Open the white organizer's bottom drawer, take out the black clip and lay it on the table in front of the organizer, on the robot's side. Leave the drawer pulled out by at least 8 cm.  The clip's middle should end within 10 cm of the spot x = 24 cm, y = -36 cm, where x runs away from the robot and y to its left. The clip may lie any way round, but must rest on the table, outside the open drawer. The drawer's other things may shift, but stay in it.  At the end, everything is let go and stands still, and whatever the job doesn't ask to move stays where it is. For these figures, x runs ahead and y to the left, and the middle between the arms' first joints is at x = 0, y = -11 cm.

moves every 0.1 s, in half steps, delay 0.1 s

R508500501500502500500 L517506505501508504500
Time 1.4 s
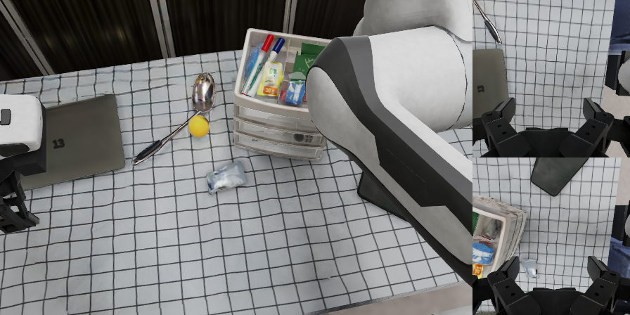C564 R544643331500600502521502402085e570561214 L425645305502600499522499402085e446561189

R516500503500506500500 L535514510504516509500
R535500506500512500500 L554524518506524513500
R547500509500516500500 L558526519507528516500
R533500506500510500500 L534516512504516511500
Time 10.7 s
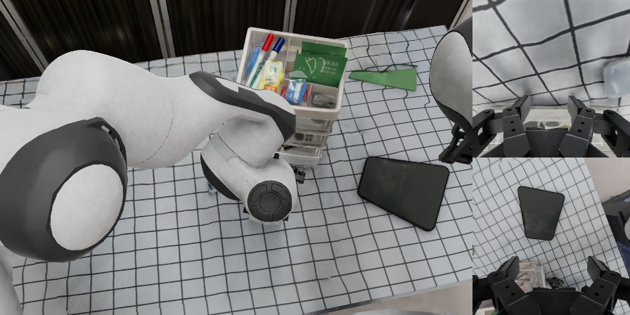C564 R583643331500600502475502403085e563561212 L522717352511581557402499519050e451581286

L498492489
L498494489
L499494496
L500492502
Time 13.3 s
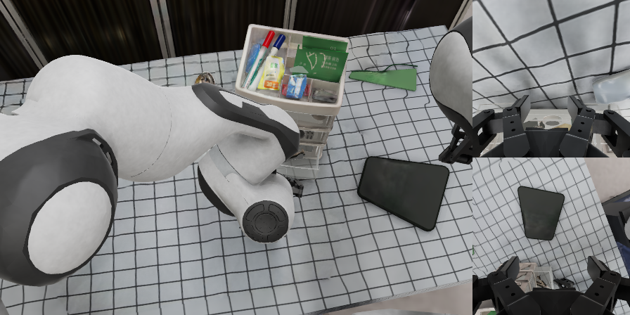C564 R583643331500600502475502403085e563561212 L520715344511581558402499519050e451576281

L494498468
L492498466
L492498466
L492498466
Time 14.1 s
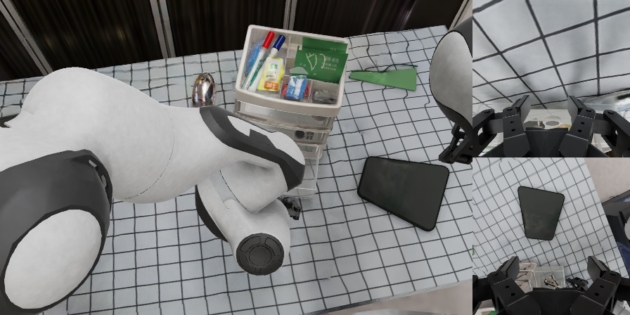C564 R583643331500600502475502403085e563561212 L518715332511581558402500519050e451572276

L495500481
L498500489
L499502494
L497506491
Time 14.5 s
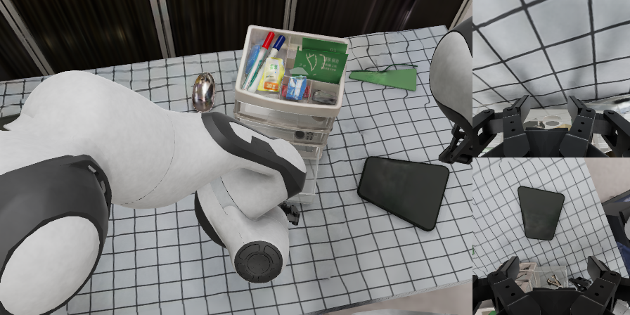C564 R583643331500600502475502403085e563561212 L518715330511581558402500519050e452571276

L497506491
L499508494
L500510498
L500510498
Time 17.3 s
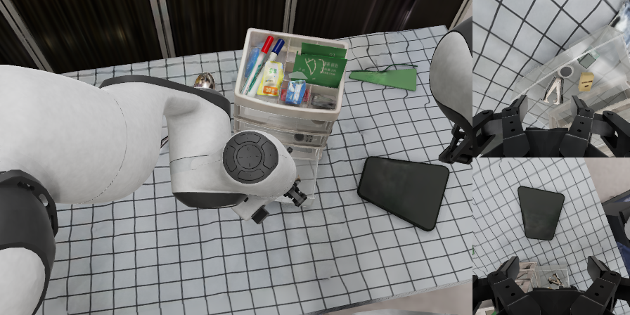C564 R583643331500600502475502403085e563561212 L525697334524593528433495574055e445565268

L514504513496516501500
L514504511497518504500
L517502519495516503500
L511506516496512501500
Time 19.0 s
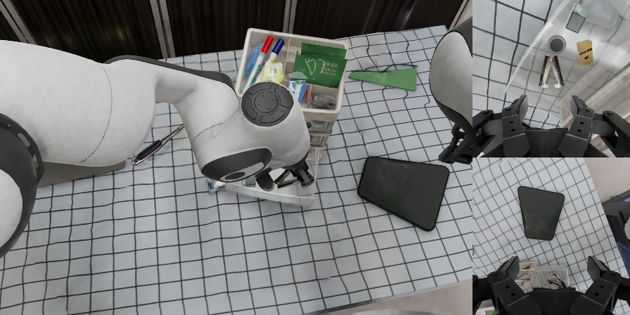C564 R583643331500600502475502403085e563561212 L532698343526595517454497589055e437575281

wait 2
L498516500499500496500
L500532502499500494500
L499548504499500492500
L503550507499500494500
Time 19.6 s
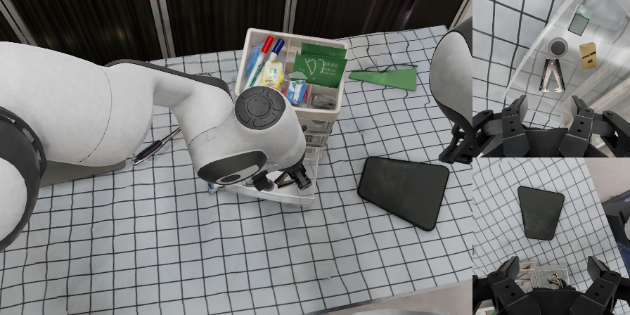C564 R583643331500600502475502403085e563561212 L532702342529594516454499589055e436578283

L505542507
L503536507
L503524505
L504518503
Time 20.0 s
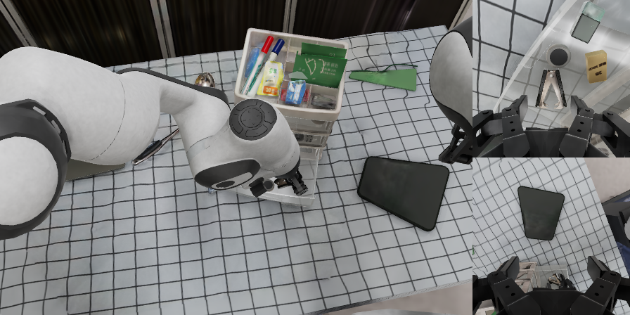C564 R583643331500600502475502403085e563561212 L532711343531594515454501589055e438583288

L501508504
L500504502
L500500502502500500460
L500500502502500500460
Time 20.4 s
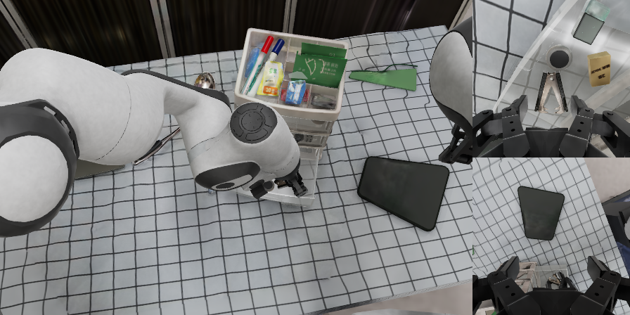C564 R583643331500600502475502403085e563561212 L532712343531594515454501589053e439584289

L500500502500498500460
L500498502500498500460
L500500502500500500460
L500500500500500500460
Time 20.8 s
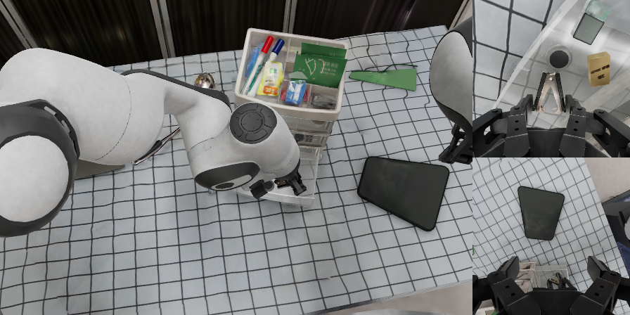C564 R583643331500600502475502403085e563561212 L532712343531594515454501589041e439584289

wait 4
L500486500
L500474498
L497458493
L496454491
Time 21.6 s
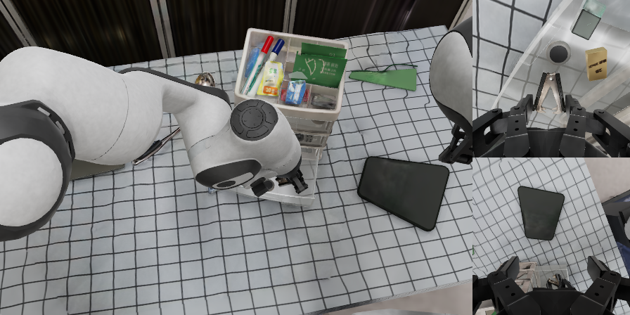C564 R583643331500600502475502403085e563561212 L532709343531594516453500588041e438582287

L496448491
L496448491
L497470493
L497492495
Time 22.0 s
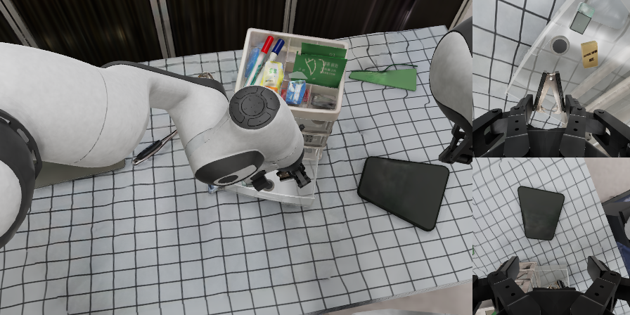C564 R583643330500600502475502403085e563561212 L532698342530594516453500588041e435576282

L501504496
hold
hold
hold
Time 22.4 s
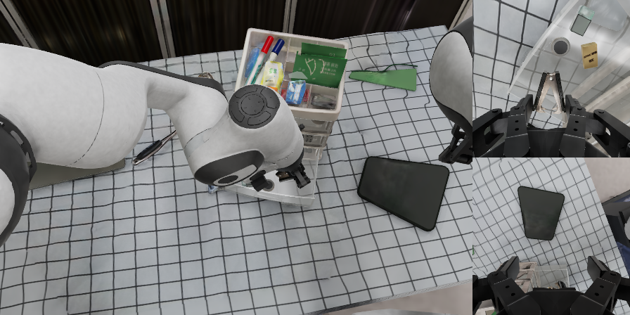C564 R583643330500600502475502403085e563561212 L532698341531594516454500589041e436575281

L516496479
L530494457
L541494440
L539496442
L533500451
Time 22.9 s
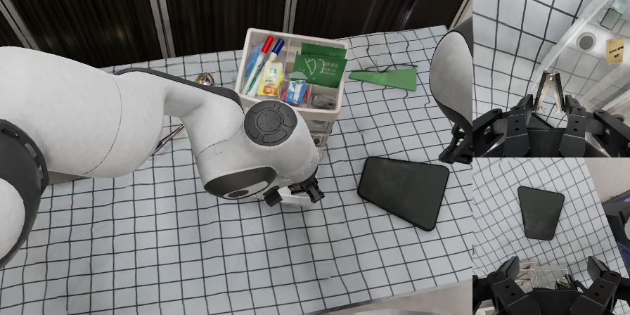C564 R583643330500600502475502403085e563561212 L540697331531594515454501589041e440573279

L531506451
L536508450
L538508446
L536518448
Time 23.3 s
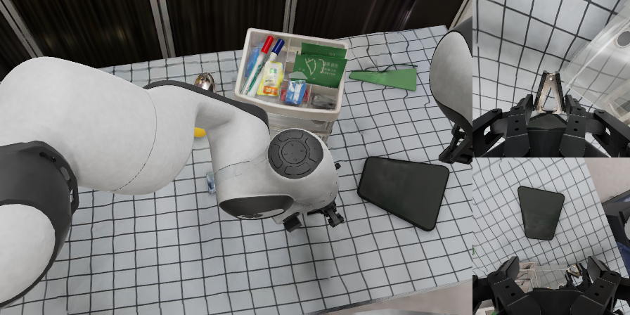C564 R583643330500600502475502403085e563561212 L547699321531594515454501589041e447572277

L533528453
L530532457
L520518477
L509524496
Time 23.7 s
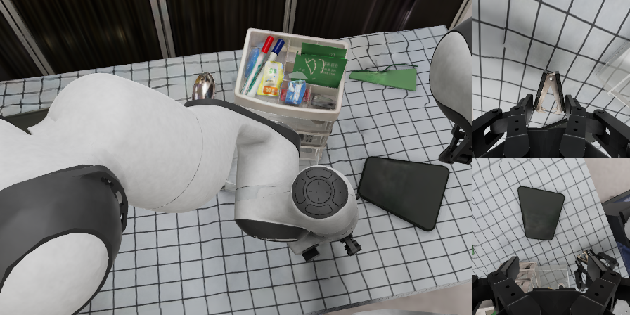C564 R583643330500600502475502403085e563561212 L554704310531594515454501589041e456572276

L499534504
L505542493
L509530494
L504512501
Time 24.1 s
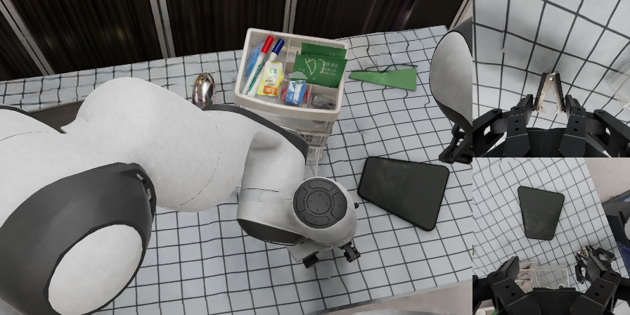C564 R583643330500600502475502403085e563561212 L554710309531594515454501589041e460576278

L500512502
L500514502
L502518500
L502516500
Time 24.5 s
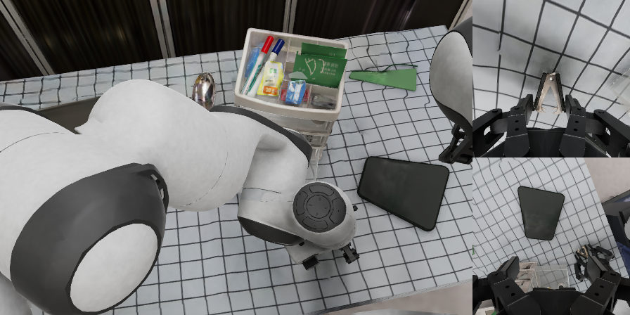C564 R583643330500600502475502403085e563561212 L554713310531594515454501589041e462577279

L500512502
L500512502
L502512500
L502508500
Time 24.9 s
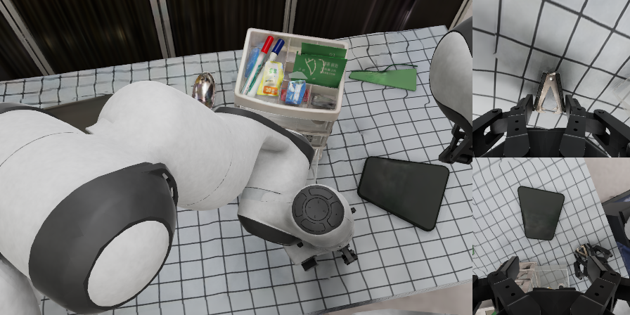C564 R583643330500600502475502403085e563561212 L554716309531594515454501589041e463579280

hold
hold
hold
L500500500502500500525
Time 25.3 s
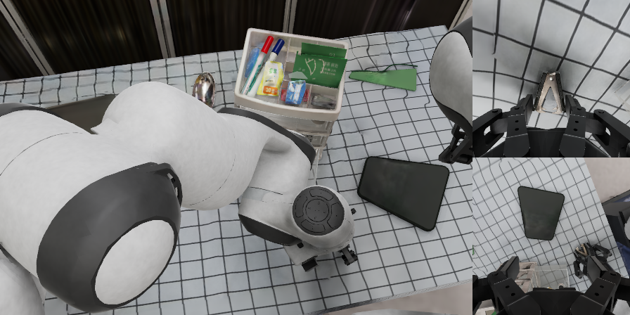C564 R583643330500600502475502403085e563561212 L555716310531594515454501589041e464579280

L500500500502500500525
L502482500500500500525
L500462502500500500517
L492442509500500502508
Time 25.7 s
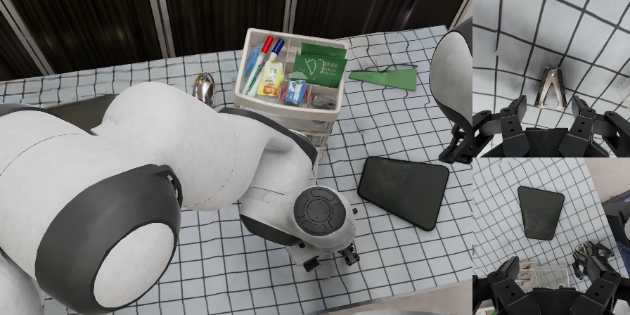C564 R583643330500600502475502403085e563561212 L555714310531594516454501589062e463578279

L490432512
L492436519
L492446523
L494476509
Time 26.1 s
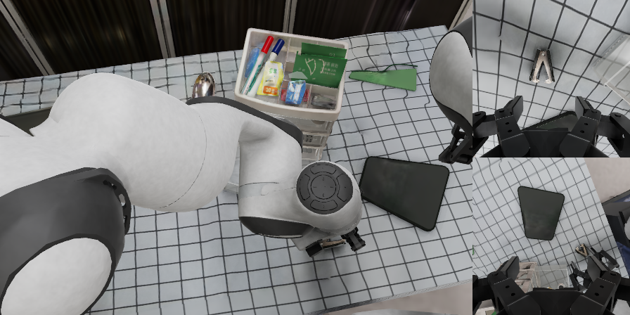C564 R583643330500600502475502403085e563561212 L554701314531594516453500588066e456572275

L496494499
L499504492
hold
hold
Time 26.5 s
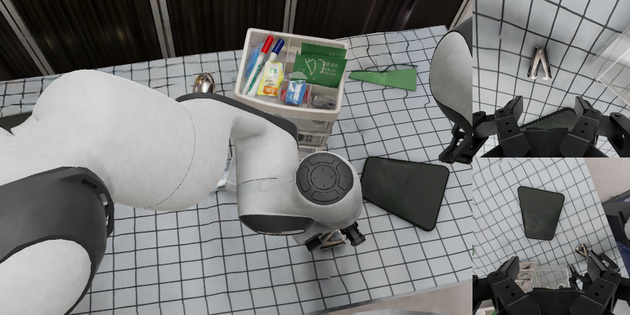C564 R583643330500600502475502403085e563561212 L554699315530594515454500589066e453571274

hold
hold
hold
hold
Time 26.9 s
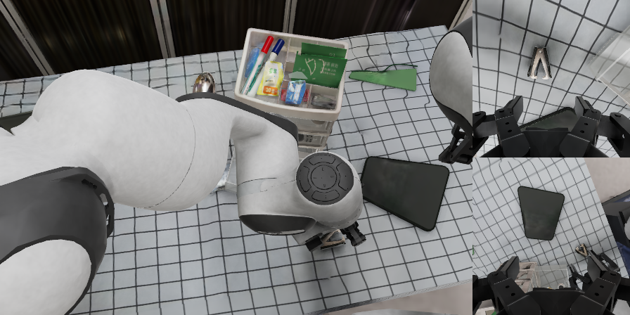C564 R583643330500600502475502403085e563561212 L554699314530594516454500589066e453571274

hold
hold
hold
hold
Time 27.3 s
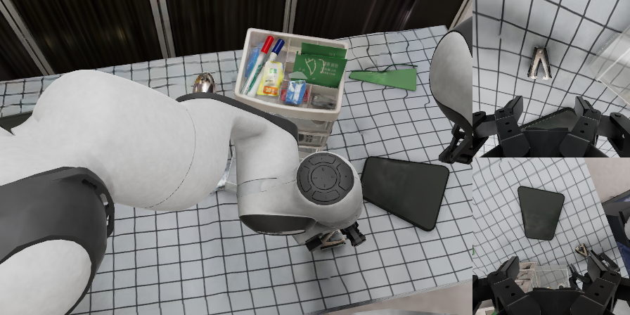C564 R583643330500600502475502403085e563561212 L554699314530594515454500589066e453571274

hold
hold
hold
hold
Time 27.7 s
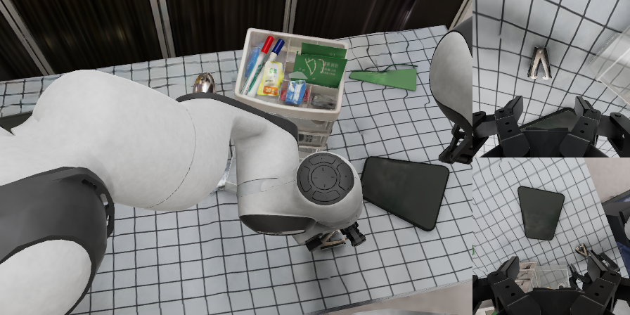C564 R583643330500600502475502403085e563561212 L554699314530594515454500589066e453571274

done
